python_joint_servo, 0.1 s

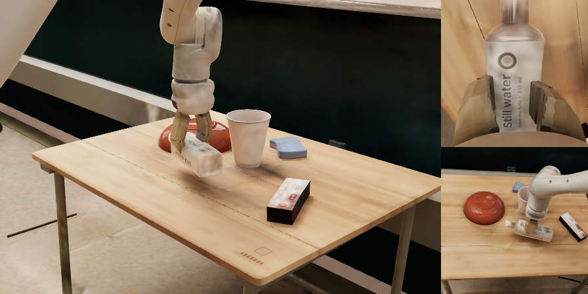R joints 2 42 42 93 -30 55 -17, 536 -28 72, -1 0 -100, 95 -32 -1, 61. Camera -244 -952 513, 64 69 -34, 73 -68 0
arm.servo_j([0.028, 0.739, 0.725, 1.621, -0.515, 0.963, -0.295])
arm.gripper.move(0.061)

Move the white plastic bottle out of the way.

arm.servo_j([-0.018, 0.744, 0.697, 1.612, -0.509, 0.946, -0.267])
arm.gripper.move(0.021)
